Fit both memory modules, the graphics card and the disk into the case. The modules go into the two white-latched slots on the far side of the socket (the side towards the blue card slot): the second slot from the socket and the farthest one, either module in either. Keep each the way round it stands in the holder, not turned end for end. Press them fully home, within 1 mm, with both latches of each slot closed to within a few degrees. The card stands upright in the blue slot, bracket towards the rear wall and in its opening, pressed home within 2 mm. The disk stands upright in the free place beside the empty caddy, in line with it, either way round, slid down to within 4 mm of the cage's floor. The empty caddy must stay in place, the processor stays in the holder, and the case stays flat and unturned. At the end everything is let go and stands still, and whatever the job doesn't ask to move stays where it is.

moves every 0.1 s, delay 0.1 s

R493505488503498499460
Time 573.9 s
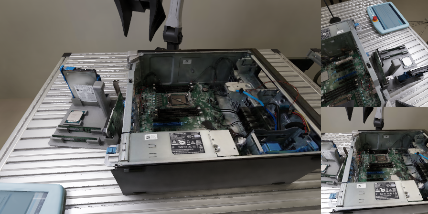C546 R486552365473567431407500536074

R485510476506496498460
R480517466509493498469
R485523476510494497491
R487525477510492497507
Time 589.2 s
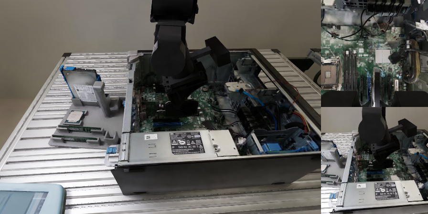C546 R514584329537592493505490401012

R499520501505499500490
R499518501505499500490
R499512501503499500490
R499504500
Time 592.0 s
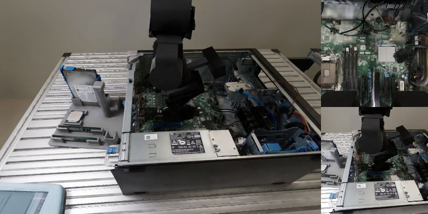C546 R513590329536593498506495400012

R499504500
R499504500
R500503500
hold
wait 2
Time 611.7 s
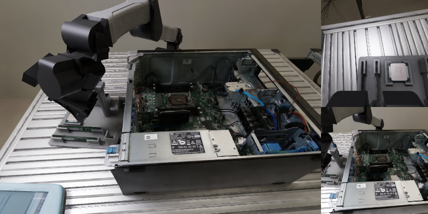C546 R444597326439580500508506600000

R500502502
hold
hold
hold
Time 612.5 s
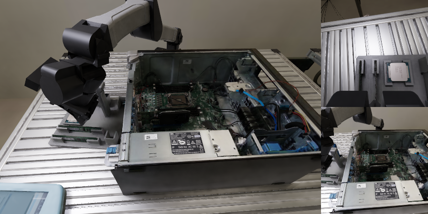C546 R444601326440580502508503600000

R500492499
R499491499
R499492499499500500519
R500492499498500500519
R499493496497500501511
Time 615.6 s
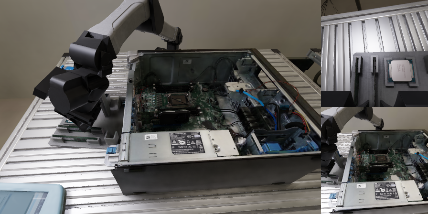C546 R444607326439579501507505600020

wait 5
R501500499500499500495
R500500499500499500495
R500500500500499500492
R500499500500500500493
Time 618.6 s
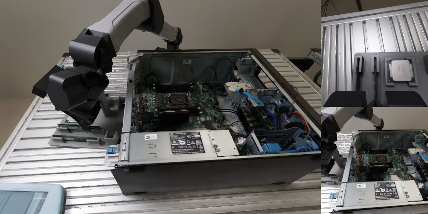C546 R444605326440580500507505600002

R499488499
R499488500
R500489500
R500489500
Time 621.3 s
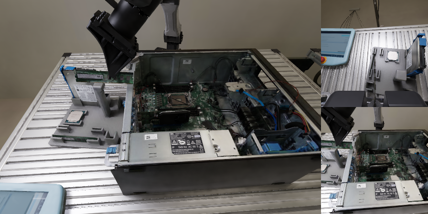C546 R475560331433572483489513599002

R536484514495501501498
R543483517495500500498
R535481513494500500498
R534483513494501500498
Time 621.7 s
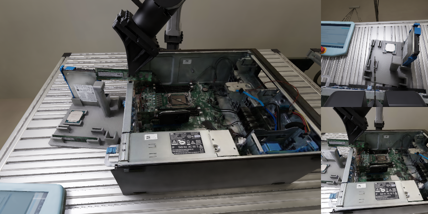C546 R488559334433572482486511598002

R534488515495501500498
R540492517496501499498
R533491513495501499498
R531495513495502498498
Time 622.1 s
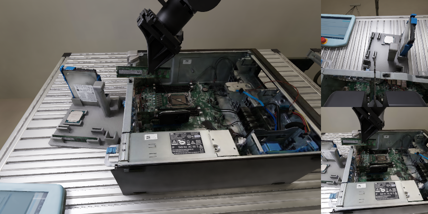C546 R498561337433573483485509598002

R530501514496503498498
R535506517498503498498
R529502513497502498498
R523509510497503497498
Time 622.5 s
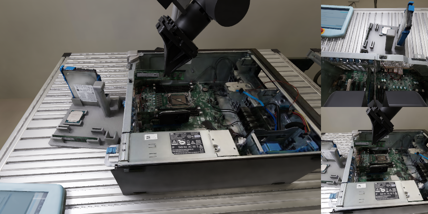C546 R509565341434574485484506599002

R518518510499505496498
R520527512501505496498
R519520507499504496498
R519526506500504495498
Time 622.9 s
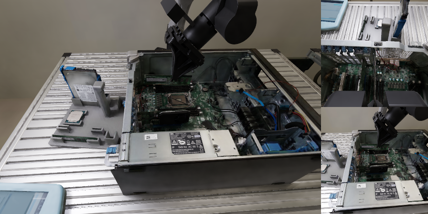C546 R512571344434574489487503599002

R516532505501504494498
R515538507503504494498
R515538507504504494498
R513527505503503495498
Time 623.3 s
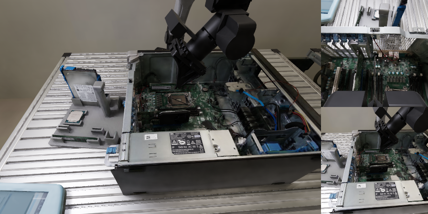C546 R516581345436577494491501600002

R512522504502503496498
R510519504501502496498
R510520505501502497498
R510521506502502497498
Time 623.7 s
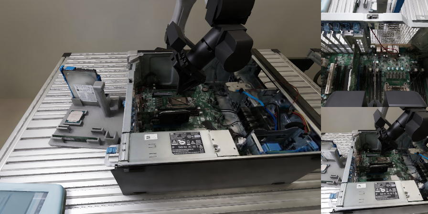C546 R517586345437578496493499600002

R510518505502502497498
R510516504501501497498
R509515503500501497498
R509515504
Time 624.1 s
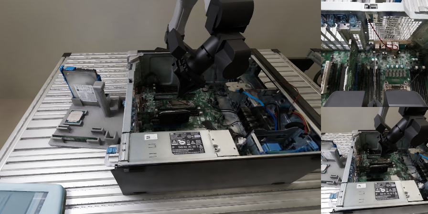C546 R518590345437578497493498600002

R509515505
R509512505
R508510504
R508508503
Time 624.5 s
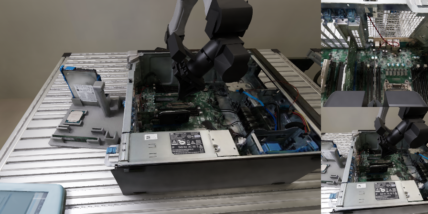C546 R518591346438578498493498600002

R507507504
R507507503
R507507503
R506505503
R504503502
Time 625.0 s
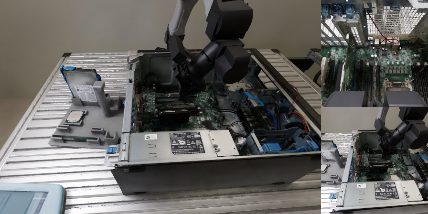C546 R519593346438579498494498600002

R502501501
hold
hold
hold
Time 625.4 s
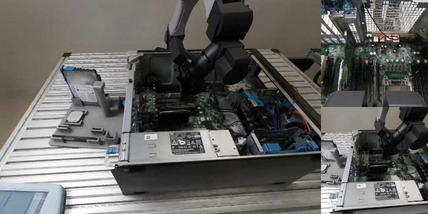C546 R520594347439579498494498600002

hold
R501500500
R502501500
R503501500
R504502499
R504503499
R503504499
R502505499
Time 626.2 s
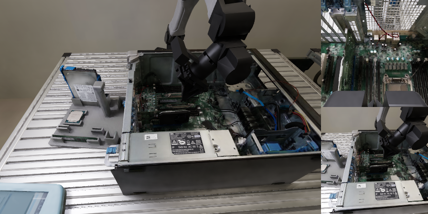C546 R521594346439579498494498600002

R501506500
R500505500
R500504501
R500504500
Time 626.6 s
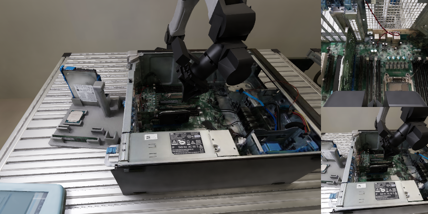C546 R522594346439579497494499600002

R500504500
R500503501
hold
hold
hold
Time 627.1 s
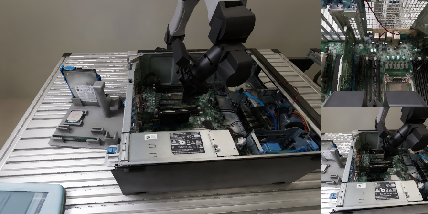C546 R522595346439579498494498600002

R500501501
R500503502
R500505501
R500505501
R500504500
R499505500
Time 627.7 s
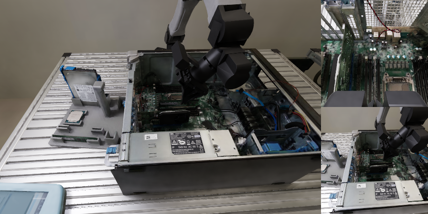C546 R522597347439579498494498600002

R500505500
R499506500
R499507501
R499507500
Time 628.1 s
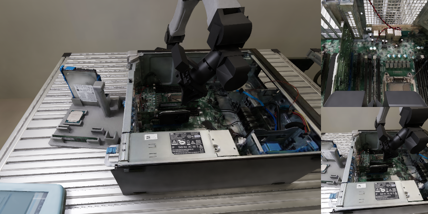C546 R522599347439579498494498600002

R499507500
R500506500
R499506500
R499505500
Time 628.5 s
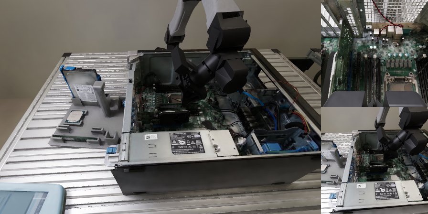C546 R522601347439579498494498600002

R499504500
R499503500
hold
hold
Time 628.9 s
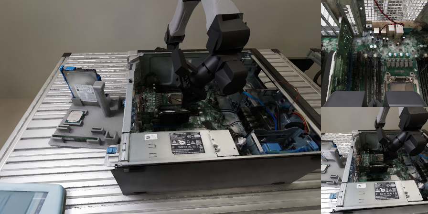C546 R522602347439579498494498600002

R499501500501500500514
R499501500501500500514
R499501500500500500512
hold
hold
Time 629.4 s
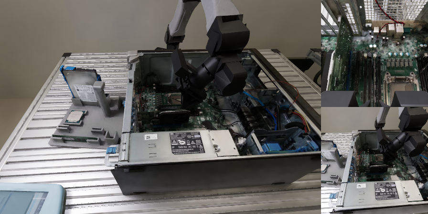C546 R522603347439579498494498600015

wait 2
R504498500501500491500
R510497501501500483500
R515496501502499476500
R516492502501499473500
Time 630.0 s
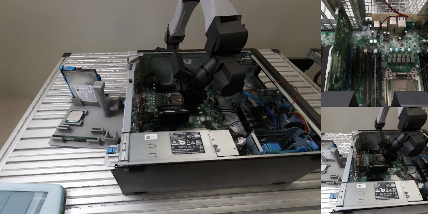C546 R524604347446584500494497600015

R517487501500499475500
R518484501499498479500
R516482499498498484500
R514482498497498489500
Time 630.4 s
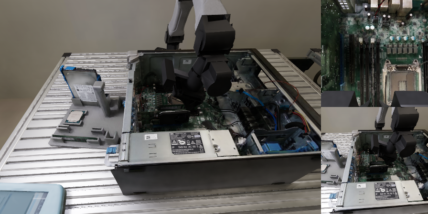C546 R528606348467594505495493600015

R511482497496499493500
R508481496495499496500
R505479495495499498500
R503477495495500498500
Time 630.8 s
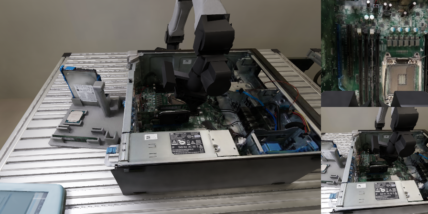C546 R530606348472596505494493600015

R503477495494500499500
R503478494494500499500
R502478494494500499500
R502479494494499499500
R502479494495499499500
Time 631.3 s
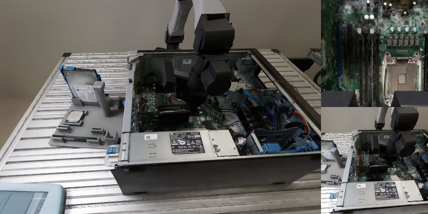C546 R530605348472596505494493600015

R502479494495499499500
R502481494495500499500
R502486493496500499500
R502493496
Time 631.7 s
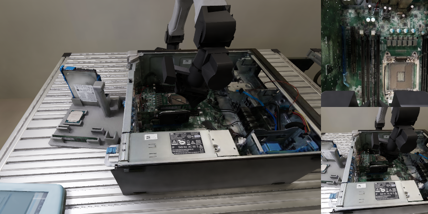C546 R530601348472596502494497600015

R502499498
hold
hold
hold
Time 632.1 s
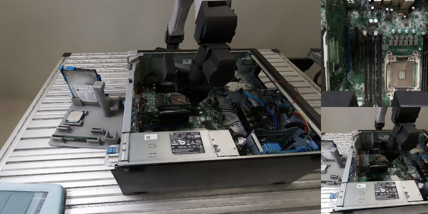C546 R531600347473596500494498600015

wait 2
R500502501
R500502501
R499502501500500500485
R499502500500500500485
R499502501
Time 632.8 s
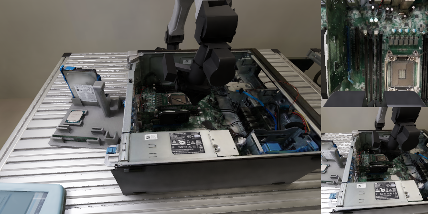C546 R531600347473596500494498600001

R499502501
R500502501
R499502501
R500505502
R500507503
R500510504501500501500
R500513505
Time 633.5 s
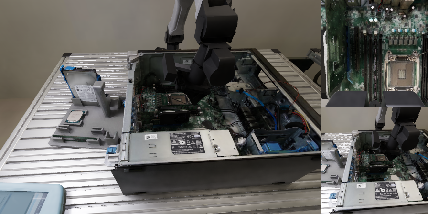C546 R531600347473596500494498600000

R499517507
R499521508
R499525510503500501500
R499529511504500501500
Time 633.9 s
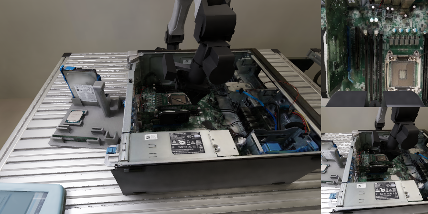C546 R531600347473596497494501600000

R499532512505500501500
R499536514507500502500
R499535514508500502500
R498531513508500502500
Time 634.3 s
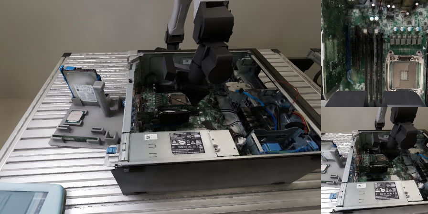C546 R531601347474596495493504600000

R498530513508500502500
R498530513508500502500
R498523511508500502500
R498515509508500502500
R499508506507500502500
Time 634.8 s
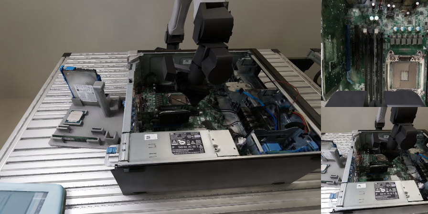C546 R531602347474596495493503600000

R499502501506500502500
R499502500505500501514
R500503500503500501512
R499503500502500501510
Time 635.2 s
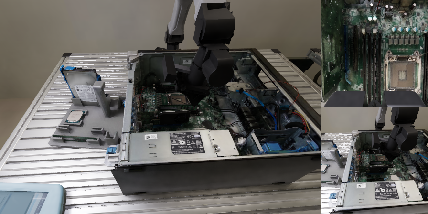C546 R531601348473596499494499600016

R500504498
R500504498
R500504498
R500504499
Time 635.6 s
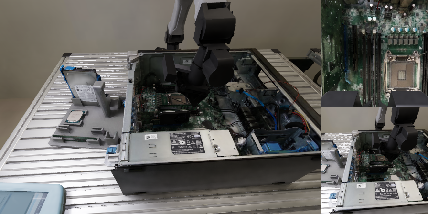C546 R531601347473596499494499600011

R499497500
R500489499
R500480497499500501507
R500475496498500500507
